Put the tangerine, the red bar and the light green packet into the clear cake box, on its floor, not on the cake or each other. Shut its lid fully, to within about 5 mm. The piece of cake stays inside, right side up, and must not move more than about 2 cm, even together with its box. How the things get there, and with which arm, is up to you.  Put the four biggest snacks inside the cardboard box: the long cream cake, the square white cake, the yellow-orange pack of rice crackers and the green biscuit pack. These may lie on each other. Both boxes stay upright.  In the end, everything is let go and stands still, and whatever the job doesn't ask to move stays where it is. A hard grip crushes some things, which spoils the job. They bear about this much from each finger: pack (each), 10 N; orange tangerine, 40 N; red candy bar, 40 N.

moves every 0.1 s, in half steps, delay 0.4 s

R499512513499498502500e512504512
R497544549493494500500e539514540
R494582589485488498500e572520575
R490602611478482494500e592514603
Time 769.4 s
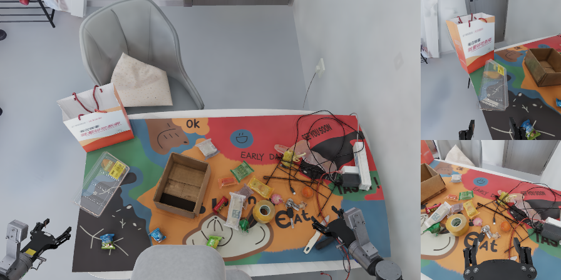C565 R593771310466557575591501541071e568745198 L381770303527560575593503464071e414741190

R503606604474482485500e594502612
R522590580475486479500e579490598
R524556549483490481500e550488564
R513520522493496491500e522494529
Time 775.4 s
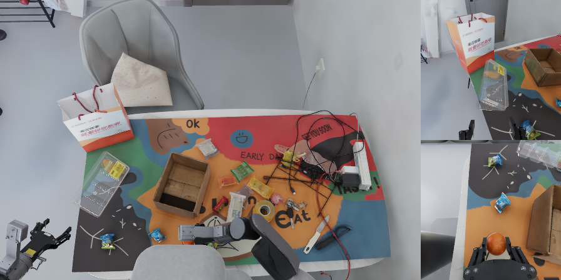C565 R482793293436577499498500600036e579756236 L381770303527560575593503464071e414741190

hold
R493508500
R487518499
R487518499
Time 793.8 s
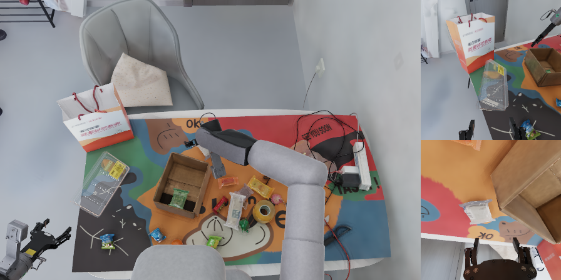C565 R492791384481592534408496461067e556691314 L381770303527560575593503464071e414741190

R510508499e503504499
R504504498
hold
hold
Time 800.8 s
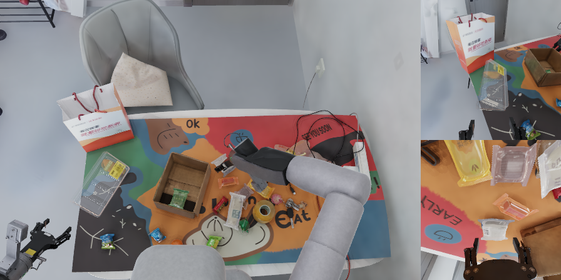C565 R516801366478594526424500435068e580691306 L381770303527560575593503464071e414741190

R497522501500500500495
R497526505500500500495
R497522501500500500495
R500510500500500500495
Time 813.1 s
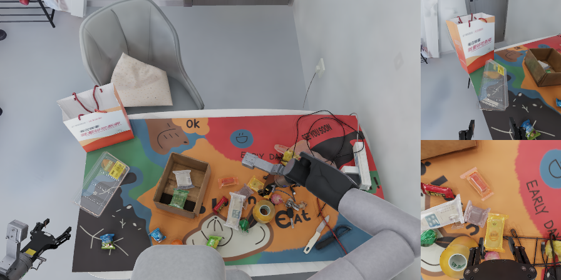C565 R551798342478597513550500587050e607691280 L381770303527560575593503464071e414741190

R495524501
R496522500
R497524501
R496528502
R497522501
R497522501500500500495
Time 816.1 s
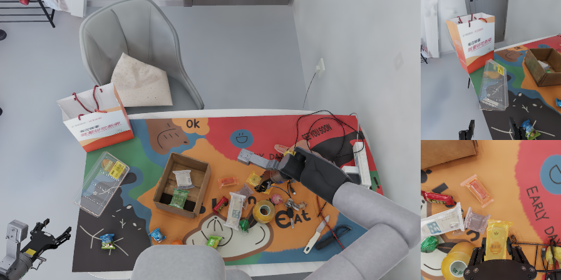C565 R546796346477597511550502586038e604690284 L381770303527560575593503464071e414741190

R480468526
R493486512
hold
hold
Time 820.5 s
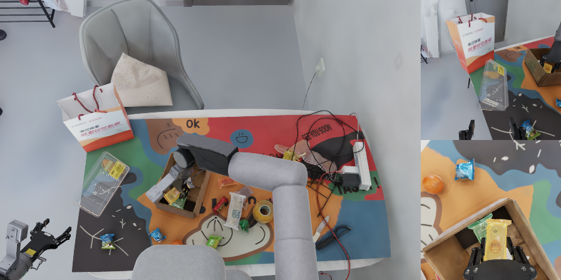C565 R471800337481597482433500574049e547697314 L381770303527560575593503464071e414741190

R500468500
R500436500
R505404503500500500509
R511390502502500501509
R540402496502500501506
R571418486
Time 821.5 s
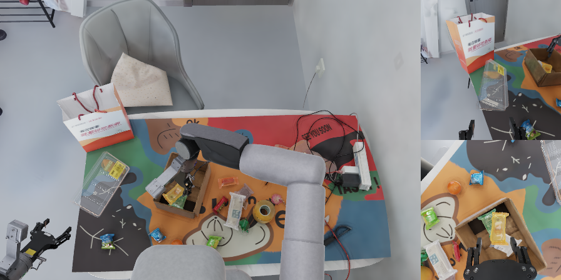C565 R477778335481596482432501574058e556684313 L381770303527560575593503464071e414741190

R530476492e522466483
R512490503
hold
hold
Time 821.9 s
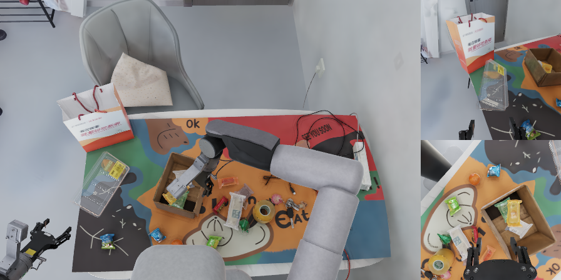C565 R493766330481596481432501574058e572676307 L381770303527560575593503464071e414741190

hold
R503504502502498501500e503502499
R513518505502490501500e505508499
R526538506501482503500e509518501
R541558506501476503500e513528501
R555570502501470503500e519534500
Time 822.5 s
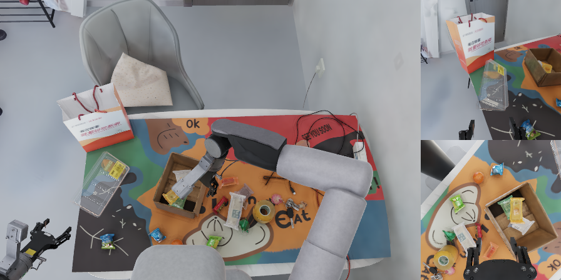C565 R495765331481596482432500574058e574673306 L381770303527560575593503464071e414741190

R563578491499464502500e520536498
R572582480495462501500e520538498
R579580468491462499500e518538497
R580574463489466498500e519536495
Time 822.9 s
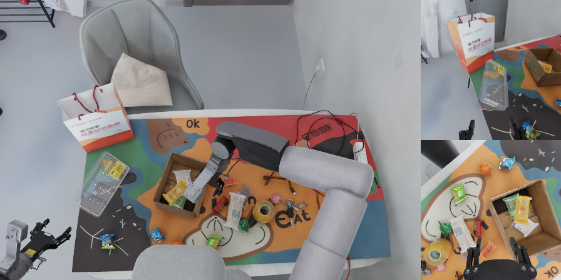C565 R502775332482596481419497559058e576678306 L381770303527560575593503464071e414741190

R572562461488470500500e515530495
R559548467489478498500e512524495
R538528478494486499500e506516497
R515512490497494498500e503506499
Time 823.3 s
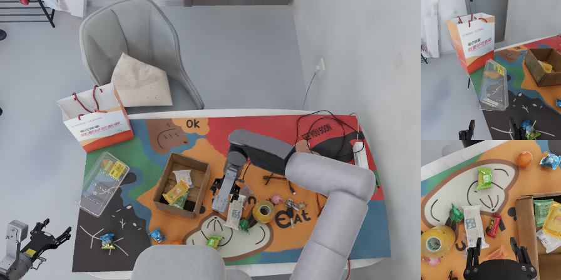C565 R517790327489595472406498534058e580684305 L381770303527560575593503464071e414741190

R504502498
hold
hold
hold
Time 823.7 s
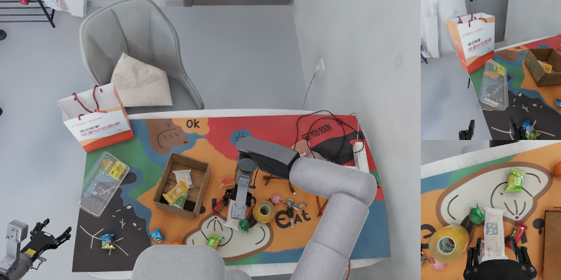C565 R525796322492594467403500523058e582688305 L381770303527560575593503464071e414741190

R498512499
R498524496501500503500
R498522496
R500520496
R500526496
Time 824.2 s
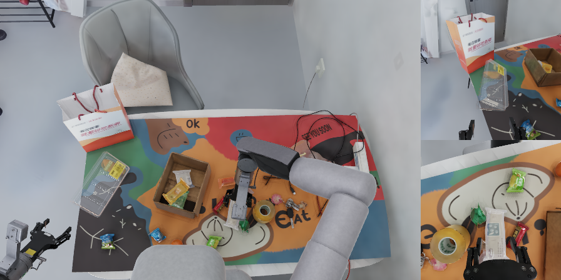C565 R525797322493594466403501523058e582688305 L381770303527560575593503464071e414741190

R500522493
R500522493498500499495
R499526495501500498495
R499522495501500498495e503524499
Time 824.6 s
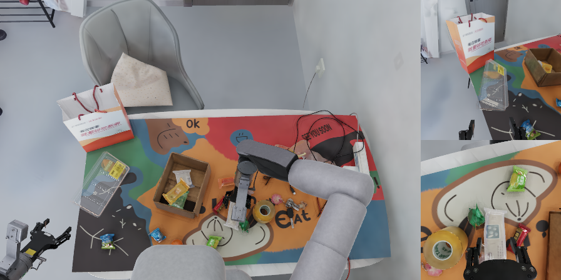C565 R525801322492594467403499523058e581690305 L381770303527560575593503464071e414741190

R500510496500500500495e505518496
R498502499499500502495
R502500501500500500495
R500500500500500500495
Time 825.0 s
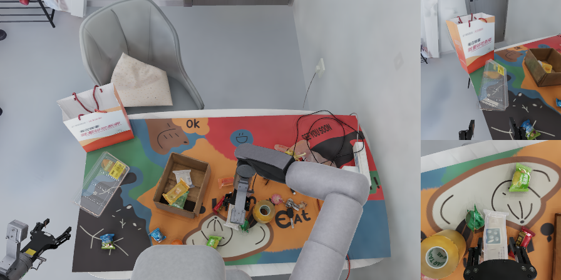C565 R524806321493594467402500522053e580693306 L381770303527560575593503464071e414741190

R500500500500500500495
R500500500500500500495
R500500500500500500495
R500500500500500500495
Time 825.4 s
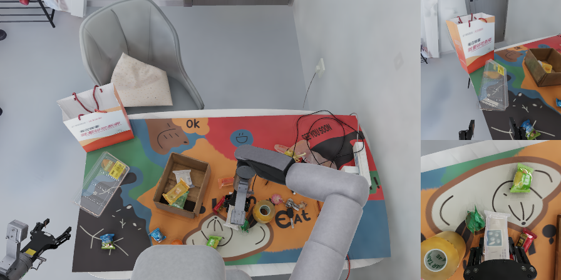C565 R525806320492594467402500522047e581695305 L381770303527560575593503464071e414741190

R500500500500500500495
hold
hold
hold
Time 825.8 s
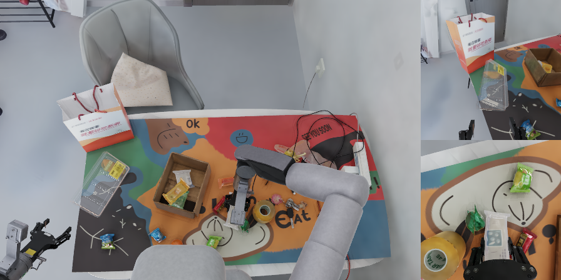C565 R524806320492594467402500522042e581695305 L381770303527560575593503464071e414741190

hold
R500500500500500500495
R500500500500500500508
hold
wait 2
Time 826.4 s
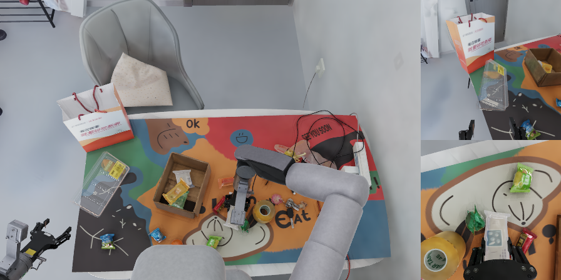C565 R524806320492594467402500522040e581695305 L381770303527560575593503464071e414741190

R495470501
R491438504
R459422522
R431426534
R415432538
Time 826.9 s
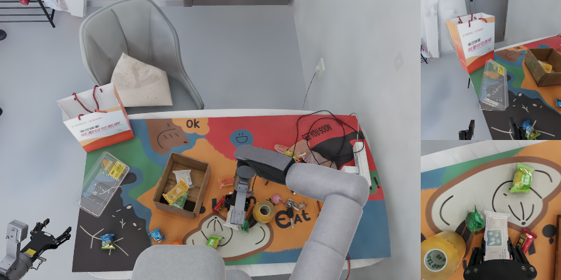C565 R524806320493594466402500522040e580694305 L381770303527560575593503464071e414741190

R414436540e423452529
R414436540e415448526
R419436543
R433450535
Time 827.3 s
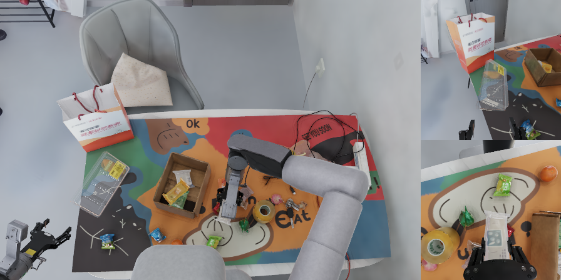C565 R515792323492594466403500523040e576688307 L381770303527560575593503464071e414741190

R444460525
R471478513e460474502
R489492507e475476499
R507500509
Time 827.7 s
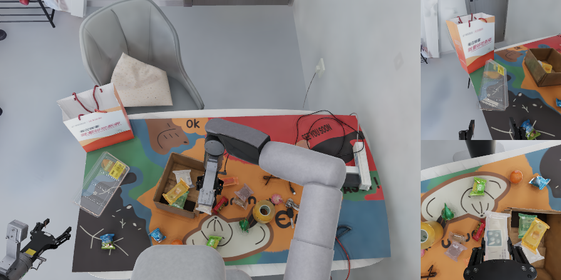C565 R498780330492594466403500523040e562681311 L381770303527560575593503464071e414741190

R502500504
hold
hold
hold
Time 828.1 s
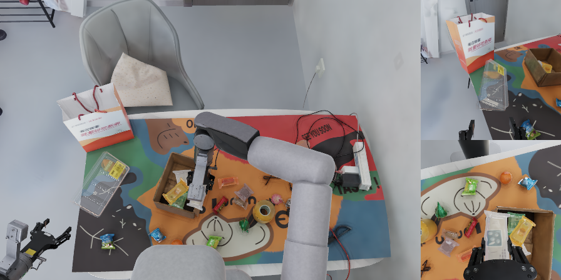C565 R493776332492594466402500522040e556677312 L381770303527560575593503464071e414741190

hold
R474502513500512500500e482506503
R414506535500540500500e446520510
R369508548500560500500e417534511
R385508534500548500500e427532506
R445506514500520500500e464518502
R486502504
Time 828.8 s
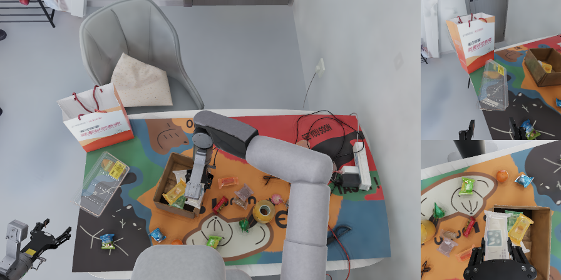C565 R489776334490594467405500531040e553678313 L381770303527560575593503464071e414741190

hold
hold
hold
R500512500
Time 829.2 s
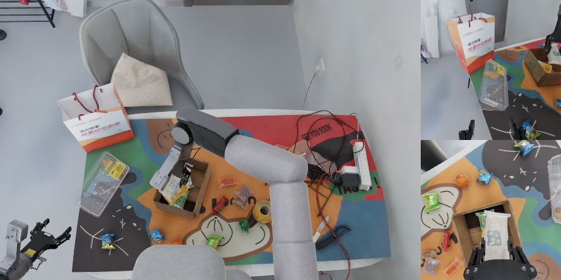C565 R472777340482594471416500554040e542682314 L381770303527560575593503464071e414741190

R500524500
R500522500
R501522498
R500528500
R501524498
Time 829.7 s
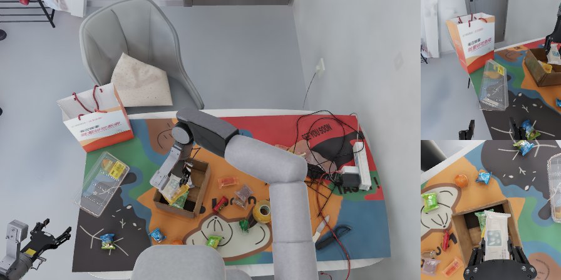C565 R472778340482594471416500554040e542683314 L381770303527560575593503464071e414741190

R501522498
R500526500
R501522498
R501524498
